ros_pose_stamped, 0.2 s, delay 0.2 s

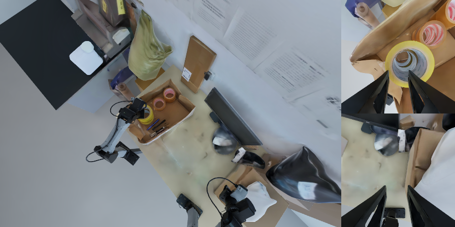R 274 -349 306, 48 2 -88, 3 -100 -1, 43. L 306 376 221, 21 18 -96, 60 -80 -2, 41. Camera 265 62 1235, 16 13 -98, 61 -79 0
right_pose: {position: {x: 0.2737, y: -0.3492, z: 0.3060}, orientation: {x: -0.969, y: -0.013, z: -0.246, w: 0.007}}
right_gripper: {position: 0.0434}
left_pose: {position: {x: 0.3056, y: 0.3758, z: 0.2208}, orientation: {x: -0.939, y: -0.314, z: -0.129, w: 0.051}}
left_gripper: {position: 0.0407}

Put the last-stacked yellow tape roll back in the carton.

right_pose: {position: {x: 0.2738, y: -0.3492, z: 0.3062}, orientation: {x: -0.969, y: -0.013, z: -0.246, w: 0.007}}
right_gripper: {position: 0.0443}
left_pose: {position: {x: 0.3023, y: 0.3952, z: 0.2215}, orientation: {x: -0.920, y: -0.347, z: -0.170, w: 0.065}}
left_gripper: {position: 0.0415}
